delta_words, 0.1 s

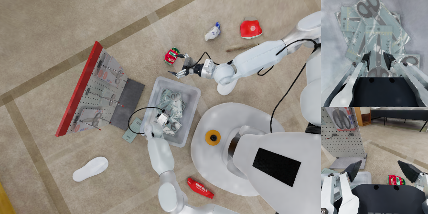R 65 875 284, -84 42 33, 37 1 93, 95. L 54 1149 -3, 30 90 33, 80 -5 -60, 36. Camera 1184, 0 100 4, 100 0 0

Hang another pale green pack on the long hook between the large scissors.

R right 0 tipaway 0 open 1 L right 2 down 4 near 2 tipaway 0 close 30
